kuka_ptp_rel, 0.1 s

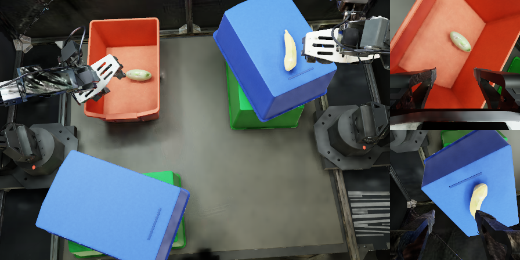R joints -4 -31 8 -27 110 84, 103 -294 367, 40 0 -92, 10 99 4, 56. L joints 21 -27 46 25 50 -113, 168 226 165, 41 -25 -88, 47 -77 43, 56. Camera -285 9 1061, 31 -1 -95, -6 -100 -1

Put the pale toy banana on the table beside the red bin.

R: GRIP(55.6)
L: PTP_REL {A1 -0.10, A2 0.01, A3 0.04, A4 0.06, A5 0.00, A6 -0.12}
L: GRIP(55.5)
